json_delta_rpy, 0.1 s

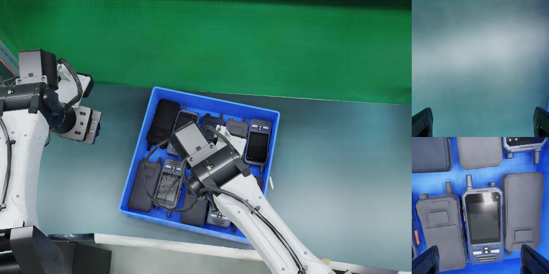R 274 -42 119, 16 -8 -98, -22 -97 5, 64. L 383 267 133, 20 -4 -98, -17 -99 0, 80. Camera 99 -20 949, 32 2 -95, 5 -100 0

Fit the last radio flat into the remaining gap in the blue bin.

{"right": {"position": {"x": 4.4, "y": -32.1, "z": 2.4}, "rotation": {"roll": 0.7, "pitch": -0.3, "yaw": -0.6}, "grip": 0.82}, "left": {"grip": 0.82}}
